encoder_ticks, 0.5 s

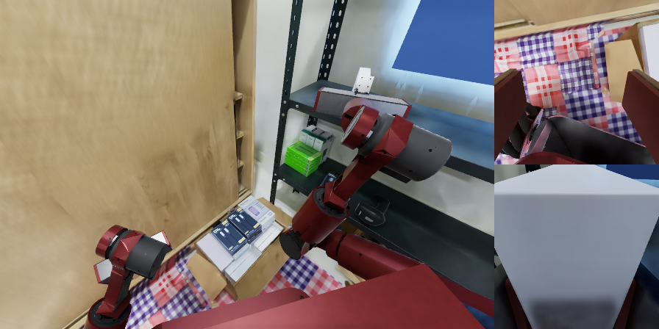R joints 155 -115 -92 -124 -65 99 -13, 499 -395 892, 75 -63 -21, -64 -76 -1, 28. L joints -97 -110 145 -123 35 133 -52, 426 217 473, 32 13 -94, 36 -93 0, 59. Torso joints 174. Base. Head -14 40. Camera 89 -14 1087, 74 -18 -64, -24 -97 0
3816,743,1003,641,1306,3179,1895,28,941,798,3701,654,2447,3562,1460,59,174,0,0,2048,1890,2503

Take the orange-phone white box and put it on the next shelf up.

3795,864,1118,686,1332,3095,1946,0,943,795,3699,654,2452,3561,1464,60,174,0,0,2048,1890,2502
